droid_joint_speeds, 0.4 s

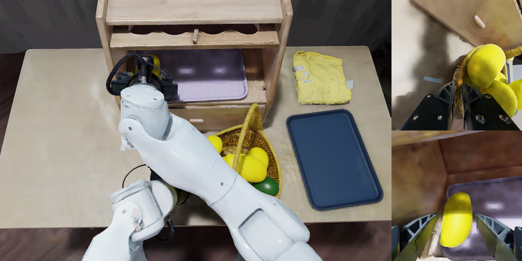R joints -45 -98 43 -75 69 33 -66, 587 115 216, 79 13 -60, 5 -99 -16, 67. L joints 96 -78 -65 -121 -94 36 68, 359 -1 78, 45 -42 -79, 24 -80 56, 11. Camera 149 1 870, 41 -1 -91, -1 -100 1

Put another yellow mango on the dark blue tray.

[-0.20, 0.34, 0.13, -0.82, 0.36, 0.59, -0.20, 0.03, 0.00, 0.00, 0.00, 0.00, 0.00, 0.00, 0.00, 1.00]
